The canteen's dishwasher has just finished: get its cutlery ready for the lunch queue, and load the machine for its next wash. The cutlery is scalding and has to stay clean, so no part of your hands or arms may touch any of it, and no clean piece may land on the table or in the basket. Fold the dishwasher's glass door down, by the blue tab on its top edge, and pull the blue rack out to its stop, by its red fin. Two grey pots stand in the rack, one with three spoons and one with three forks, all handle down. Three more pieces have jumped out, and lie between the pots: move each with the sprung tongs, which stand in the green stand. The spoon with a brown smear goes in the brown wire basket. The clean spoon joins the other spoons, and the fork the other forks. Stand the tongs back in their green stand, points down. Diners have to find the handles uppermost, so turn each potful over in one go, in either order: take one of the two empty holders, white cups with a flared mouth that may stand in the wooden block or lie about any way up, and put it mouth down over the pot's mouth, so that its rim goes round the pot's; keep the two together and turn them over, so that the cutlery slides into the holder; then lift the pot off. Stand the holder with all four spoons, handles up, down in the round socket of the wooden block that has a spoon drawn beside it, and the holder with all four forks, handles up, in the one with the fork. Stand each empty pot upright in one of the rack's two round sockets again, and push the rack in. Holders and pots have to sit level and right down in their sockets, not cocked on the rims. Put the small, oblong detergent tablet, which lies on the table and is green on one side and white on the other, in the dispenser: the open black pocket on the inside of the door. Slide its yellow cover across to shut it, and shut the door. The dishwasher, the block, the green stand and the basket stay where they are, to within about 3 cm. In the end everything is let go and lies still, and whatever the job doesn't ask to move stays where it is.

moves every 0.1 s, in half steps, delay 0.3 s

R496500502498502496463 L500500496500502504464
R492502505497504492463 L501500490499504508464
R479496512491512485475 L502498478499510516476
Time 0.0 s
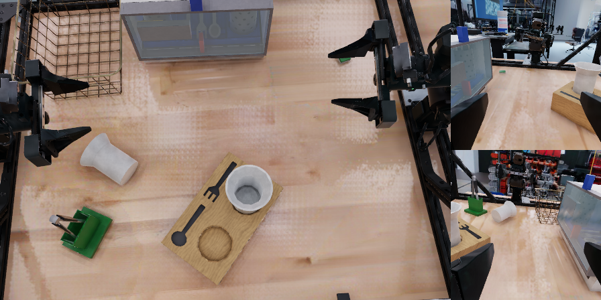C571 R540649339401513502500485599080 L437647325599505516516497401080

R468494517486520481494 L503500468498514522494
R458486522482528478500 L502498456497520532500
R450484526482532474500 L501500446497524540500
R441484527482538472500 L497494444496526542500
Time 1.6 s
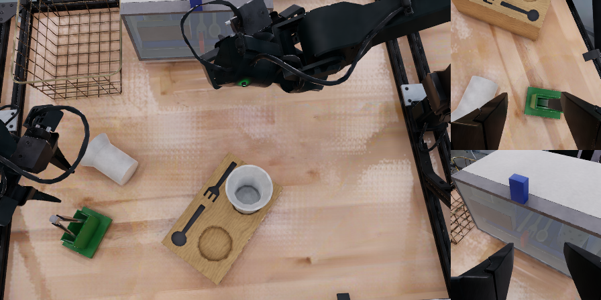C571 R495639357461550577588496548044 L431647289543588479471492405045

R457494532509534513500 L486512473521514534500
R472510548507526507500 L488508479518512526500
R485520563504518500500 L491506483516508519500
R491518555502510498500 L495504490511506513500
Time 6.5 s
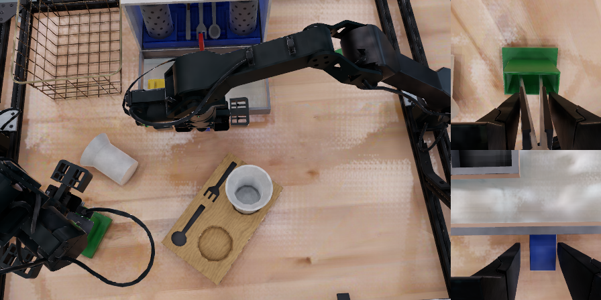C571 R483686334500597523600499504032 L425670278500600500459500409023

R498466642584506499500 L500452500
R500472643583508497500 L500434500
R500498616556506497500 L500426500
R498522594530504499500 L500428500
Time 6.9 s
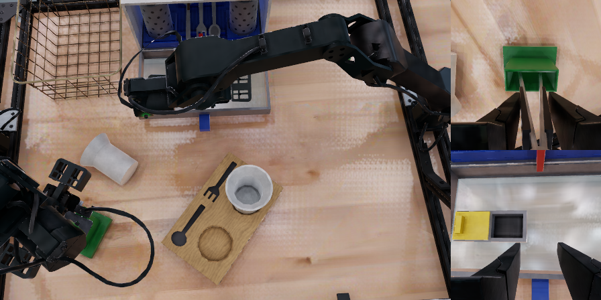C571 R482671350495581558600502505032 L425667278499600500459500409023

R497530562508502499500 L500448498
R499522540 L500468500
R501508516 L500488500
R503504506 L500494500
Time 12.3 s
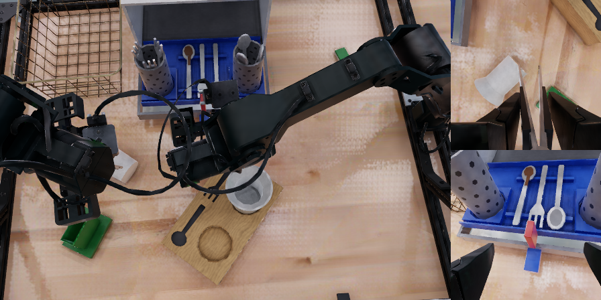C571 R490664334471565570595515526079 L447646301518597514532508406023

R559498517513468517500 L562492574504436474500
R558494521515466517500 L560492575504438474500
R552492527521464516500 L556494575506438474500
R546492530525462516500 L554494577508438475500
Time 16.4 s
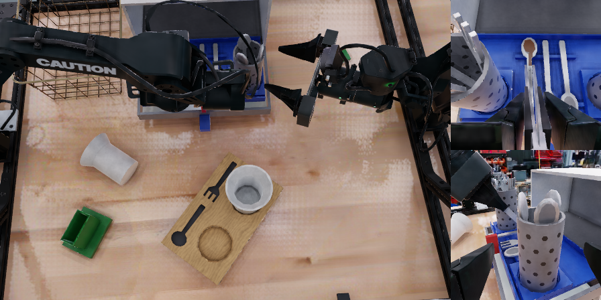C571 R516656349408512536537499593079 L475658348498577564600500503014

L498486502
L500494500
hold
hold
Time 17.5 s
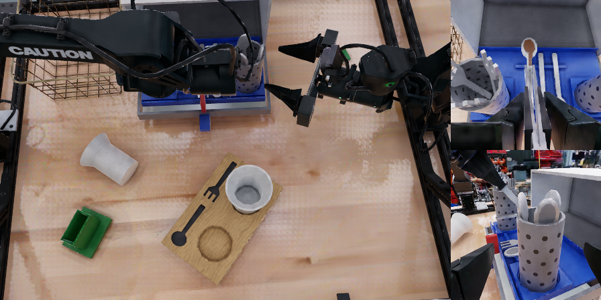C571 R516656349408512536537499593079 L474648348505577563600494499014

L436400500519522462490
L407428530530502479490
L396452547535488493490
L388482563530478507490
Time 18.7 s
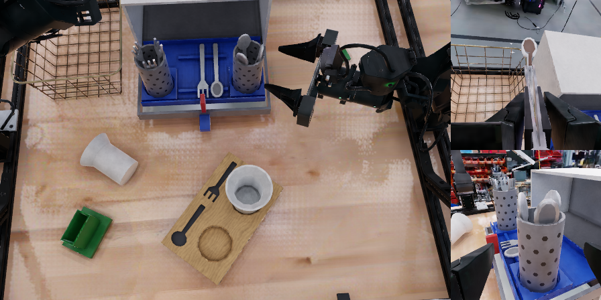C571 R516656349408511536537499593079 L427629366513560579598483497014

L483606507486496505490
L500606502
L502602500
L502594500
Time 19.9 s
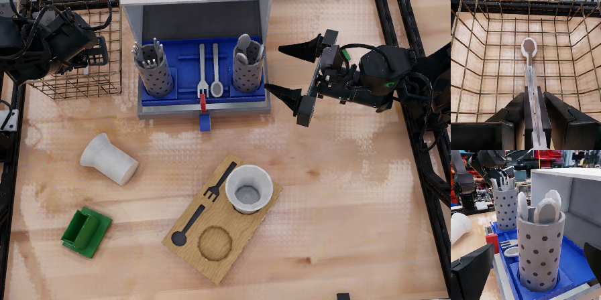C571 R516656349408512537537499593079 L413675371497577563600497508014

L500502498500500500507
L500500500500500500505
L500500500
L501484494
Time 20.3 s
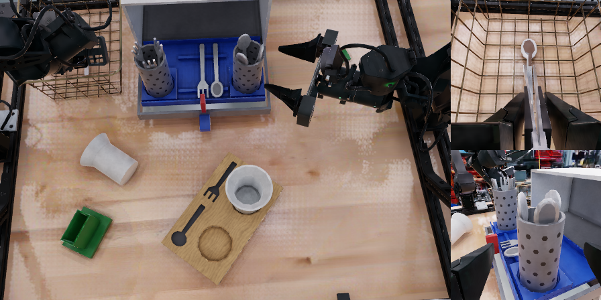C571 R516656349408512537537499593079 L413675371497577563600497507020

L501470488
L501432486
L497402488
L499378492
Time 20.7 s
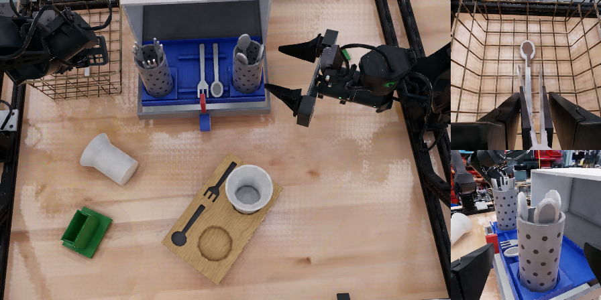C571 R516656349408512537537499593079 L413673370498577563600498507023

L497374494
L522384480501506494500
L545398464499514490500
L575424448499520484500
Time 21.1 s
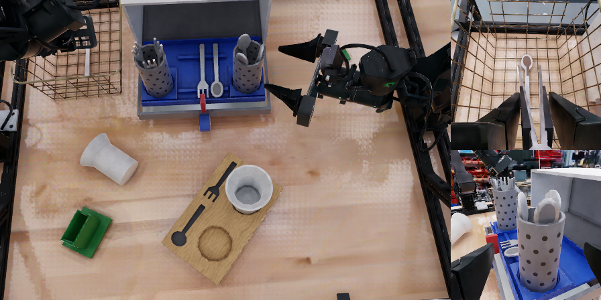C571 R516656349408512537537499593079 L413654368497578563600498507023

L591440442500522480500
L605450443510520481500
L609450451517516483500
L616460460527510488500
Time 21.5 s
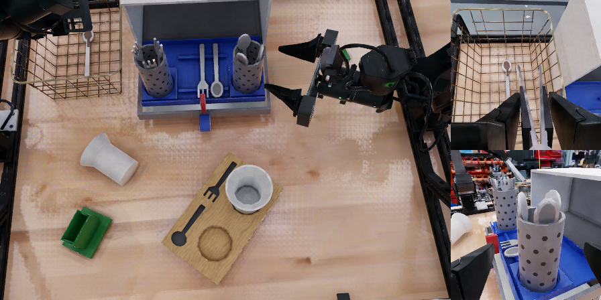C571 R516656349408512537537499593079 L425635360510577563599489497023

L619468468535506491500
L621486470531502495500
L621502468520500496500
L615530466500498500500
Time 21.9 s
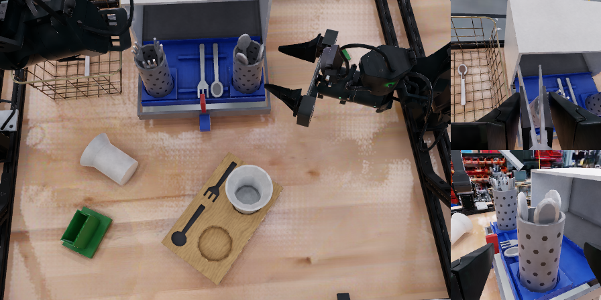C571 R516656349408512537537499593079 L447626351524566571597481485023

L610548461484498503500
L597570464469496507500
L589584464461494511500
L561588485471490514500
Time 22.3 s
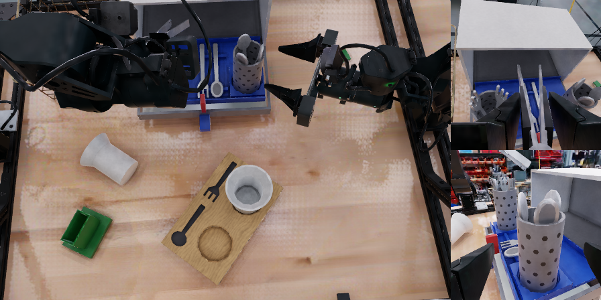C571 R516656349408512537537499593079 L474631343525561575597481483023

L536586505485488517500
L517564514497490514500
L509540511499494508500
L503516506
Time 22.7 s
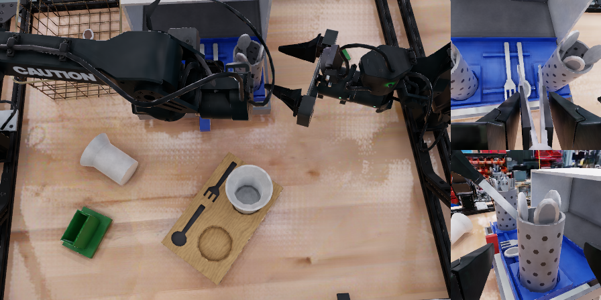C571 R516656349408511537537499593079 L486646339516576564599486492023

L500504502
hold
hold
hold
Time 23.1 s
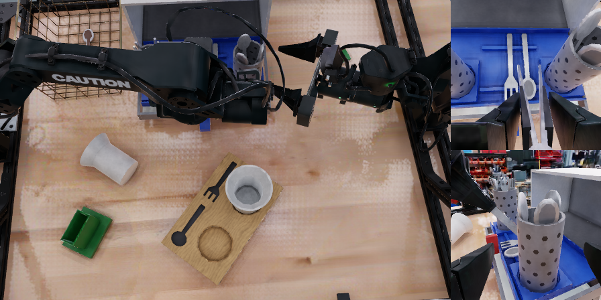C571 R516656349408511537537499593079 L487654341509577564600492496023

L502516504500498502500
L505532506500496502500
L505538508500496502500
L503536510500496504500
L501520506
L500506502
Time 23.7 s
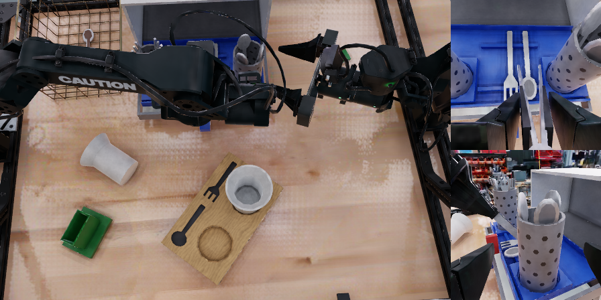C571 R516656349408511537537499593079 L488658342507577564600493498023

hold
hold
hold
hold
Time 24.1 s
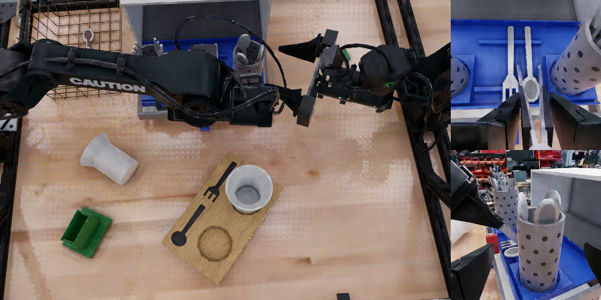C571 R516656349408511537537499593079 L488661343505577564600494499023

L502500498500500498477
L500500500500500500477
L500498500500500500487
L500500500500500500487
L500490500500500500487
L498478502
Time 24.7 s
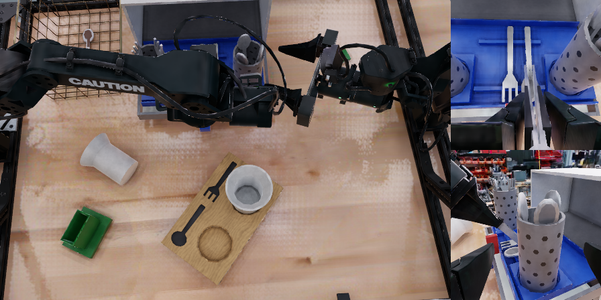C571 R516656349408511537537499593079 L488661342505577564600494499014

L498456502500504496490
L494440503501506492490
L494450503501506492490
L494466503
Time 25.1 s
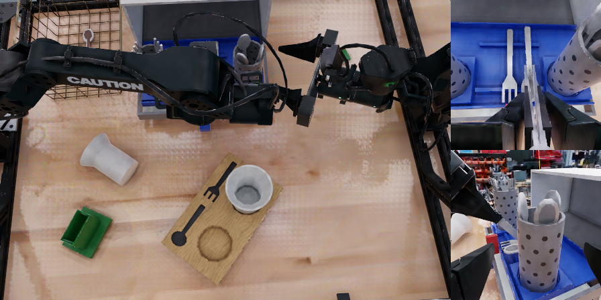C571 R516656349408511537537499593079 L488658342506577564600493499014

L498486500
L500496498
hold
hold
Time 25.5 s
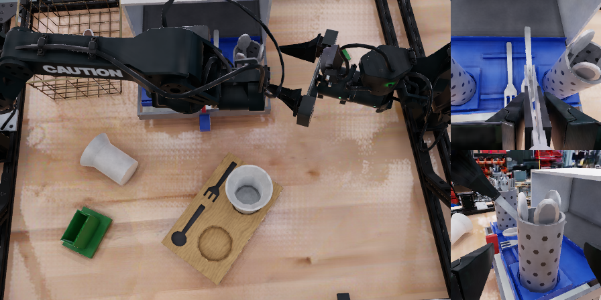C571 R516656349408511537537499593079 L487650343511576564599490496014

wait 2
L496490502495494492490
L492482503489488485490
L481464508477474470490
L473450512465462459490
L469438511458454452490
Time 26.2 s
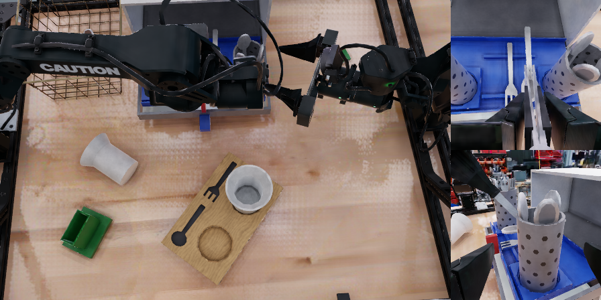C571 R516656349408511537537499593079 L486648343511577562599487498014

L469434509456452452490
L475432512456450450490
L481430514456448450490
L490430517460448448490
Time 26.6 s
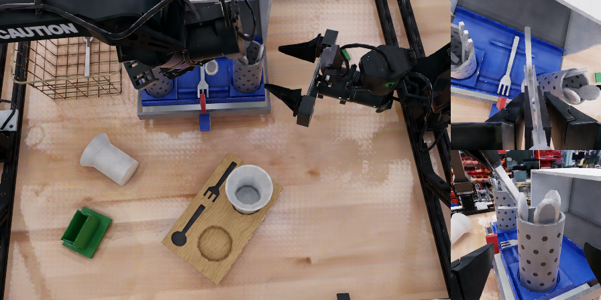C571 R516656349408511537537499593079 L482638345519586547588464530014

L498426520465448445490
L510428525469448443490
L518424528469450439490
L526436522461458440490
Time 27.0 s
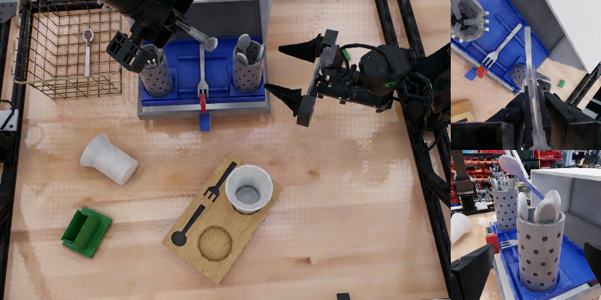C571 R516656349408511537537499593079 L479624349536588532554453569014

L533444513453468442490
L534462499440480447490
L535474491434492452490
L523526492456498470490
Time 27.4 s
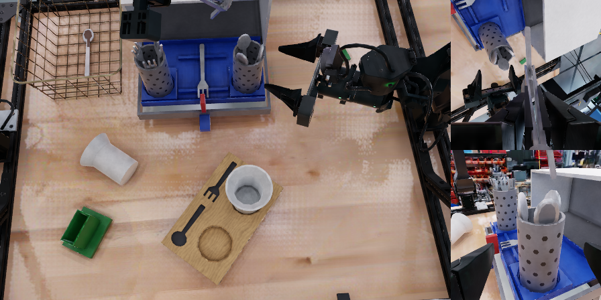C571 R516656349408511537537499593079 L483610353559576528508460591014

L512572495481500486490
L506600501
L504600500
L502590500
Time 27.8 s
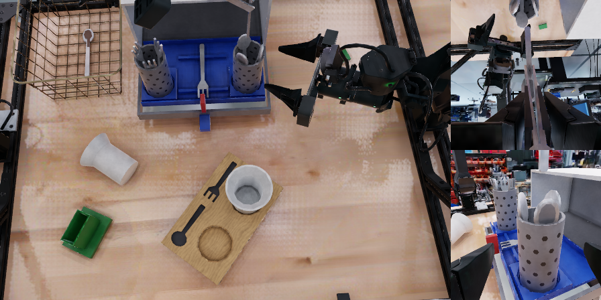C571 R516656349408511537537499593079 L489610352577564508494494600014

L502582502
L500556502
L500538500
L500516500
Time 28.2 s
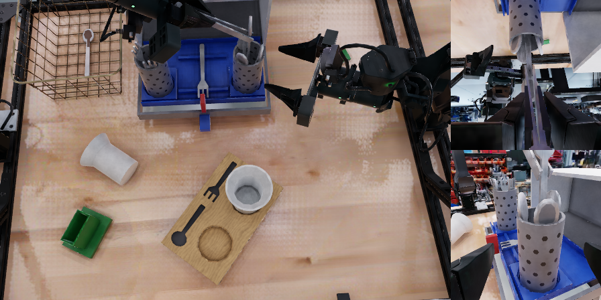C571 R516656349408511537537499593079 L489630352577563508494495600014

L500506500
hold
hold
hold
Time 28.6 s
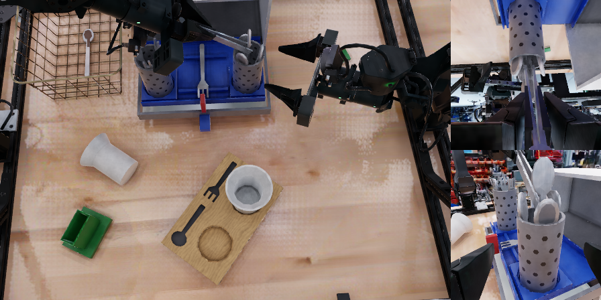C571 R516656349408511537537499593079 L489637352577563508494495600014

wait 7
L500498500498500500514
L500500498500502500507
L500498500500500500505
hold
L490488499
L480478498
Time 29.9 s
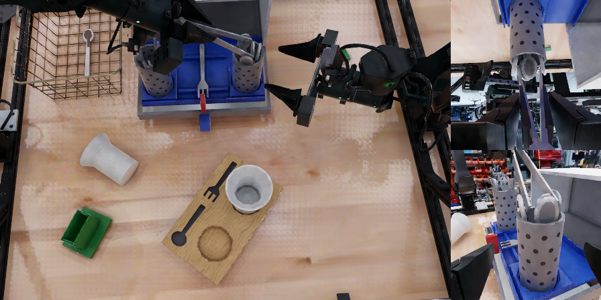C571 R516656349408512537537499593079 L489636352577563507495495600023

L462446495504502504500
L448420494507502509500
L445446489527510530500
L447488485544516548500
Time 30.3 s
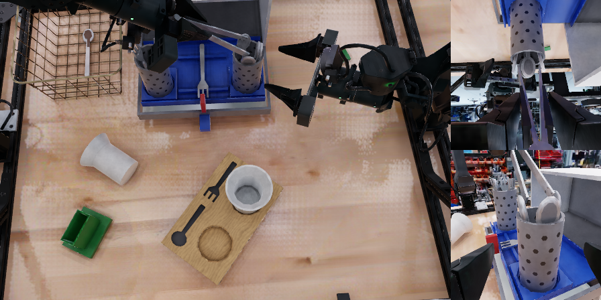C571 R516656349408512537537499593079 L486633352577564507495495600023

L459520482553528557500
L473526482552536553500
L490530479550542548500
L500532478548544546500
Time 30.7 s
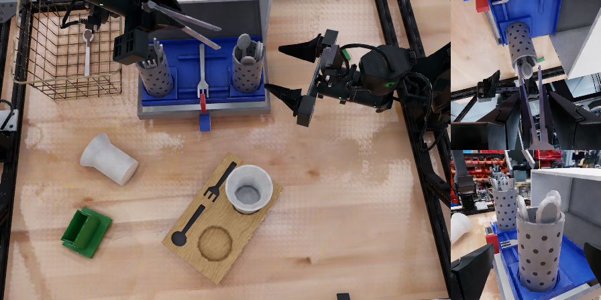C571 R516656349408512537537499593079 L476625350562577516508474596023

L504530478546546546500
L506528478546550546500
L510528479546550546500
L512528481546550546500
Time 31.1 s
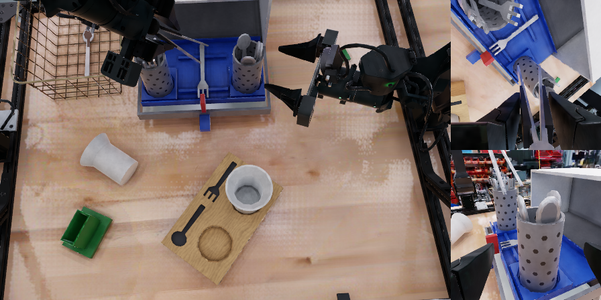C571 R516656349408511537537499593079 L474631345541587528547453575023

L512526479544550548500
L514526481544550548500
L515528483544548550500
L515530485544544552500
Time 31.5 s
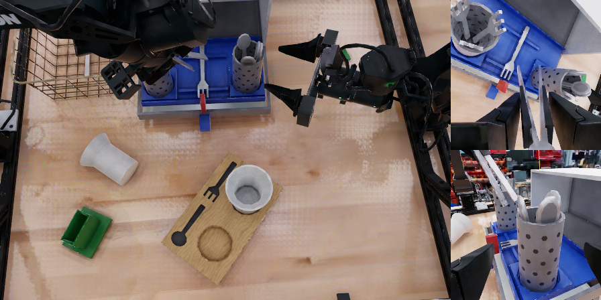C571 R516656349408511537537499593079 L476637341527586544582456537023

L516552499528524543500
L517570514516504529500
L512558519505494516500
L507536513501496508500
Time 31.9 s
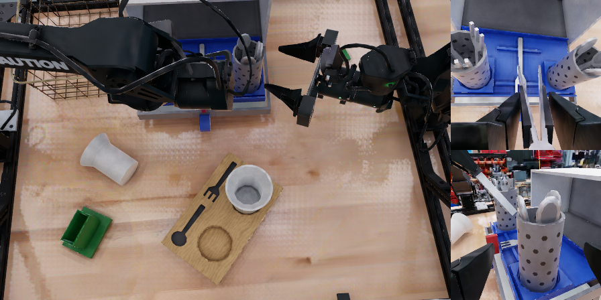C571 R516656349408511537537499593079 L479643337515578561598483498023

L504514504
L500506502
hold
hold
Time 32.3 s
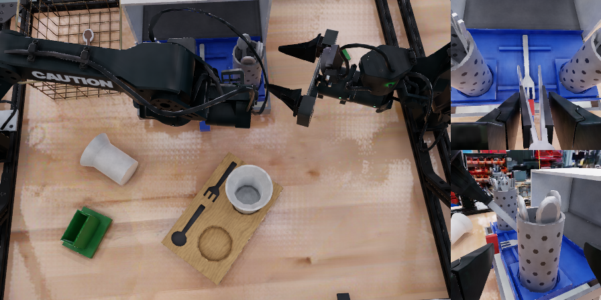C571 R516656349408511537537499593079 L481653340506577564600493498023

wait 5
L502510502502498502500
L506518505502496504500
L507526507501496506500
L505530508502496504500
L503526506
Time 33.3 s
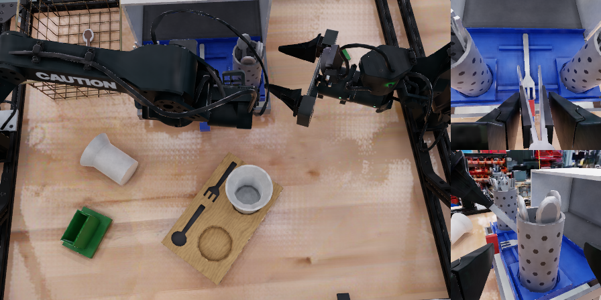C571 R516656349408511537537499593079 L481655340505576564600495499023

L503520506500498502500
L502510502
L502502500
hold
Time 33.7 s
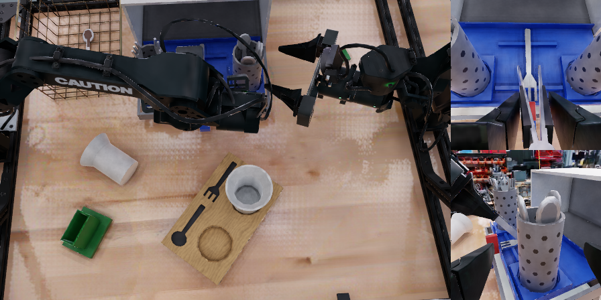C571 R516656349408511537537499593079 L482660342501576565600497501023

hold
hold
hold
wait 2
L500500502500500500478
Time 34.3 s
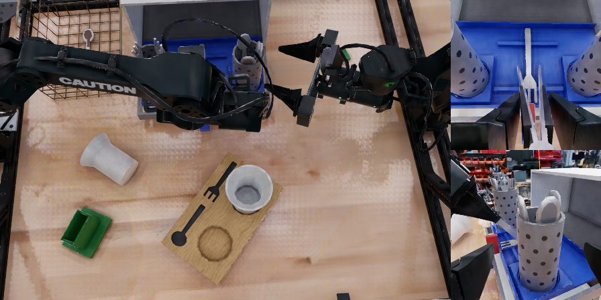C571 R516656349408511537537499593079 L482661342501576565600498502023

L500500500500500500478
L500498500500500500487
L500500500500500500487
L498488500500502498487
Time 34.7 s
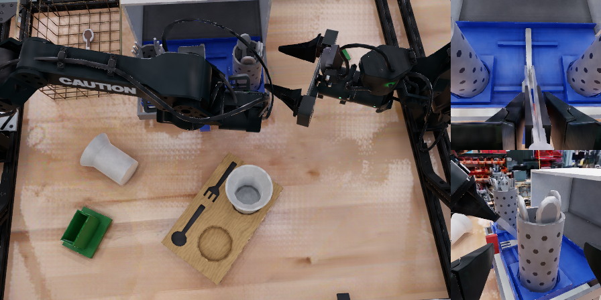C571 R516656349408511537537499593079 L482661342501576565600498502014

L496478500
L492456501501504494490
L490442503501506494490
L492452503501506494490
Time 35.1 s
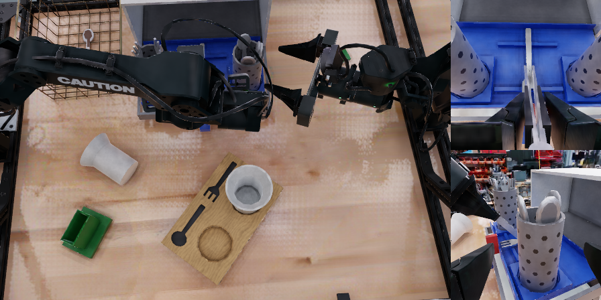C571 R516656349408511537537499593079 L482660342502576565600497501014

L496468502500504496490
L498488502
L500496502
hold
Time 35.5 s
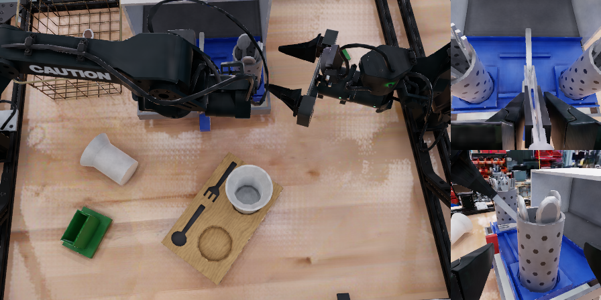C571 R516656349408511537537499593079 L480650342507576565600493497014

hold
hold
hold
L498492502492502497490
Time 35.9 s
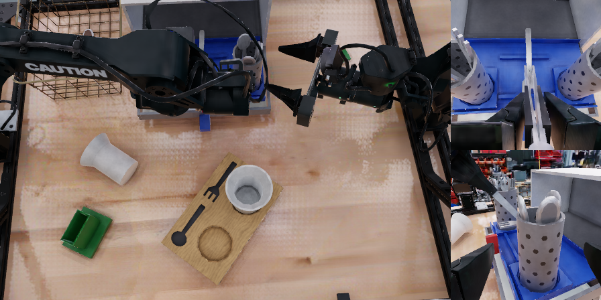C571 R516656349408511537537499593079 L480649343507576565600493497014

L494482503482502496490
L487462507459506488490
L481448508439508483490
L473428516434500468490
L466412517435490460490
L456410520445470457490
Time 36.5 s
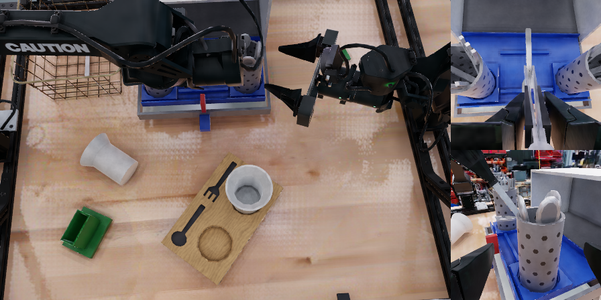C571 R516656349408511537537499593079 L479644344512587549599487497014

L452414522455452458490
L448424520463440461490
L448432520465438461490
L446438515467440459490
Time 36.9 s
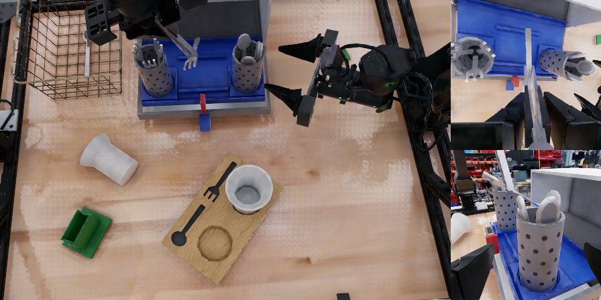C571 R516656349408511537537499593079 L472627348534593514591464520014

L447442511468440457490
L445452507466442457490
L446462501462444457490
L446474495453448462490
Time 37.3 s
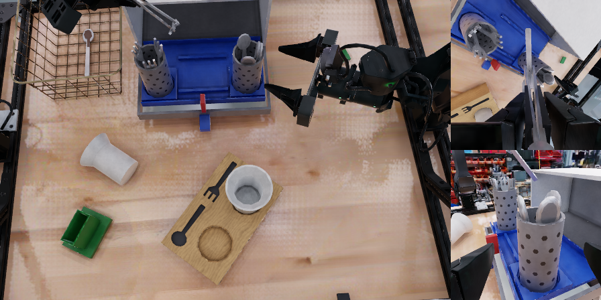C571 R516656349408511537537499593079 L460612353555582513555452568014

L448480494445452467490
L453496488438460473490
L457508486436464476490
L477550490459480486490
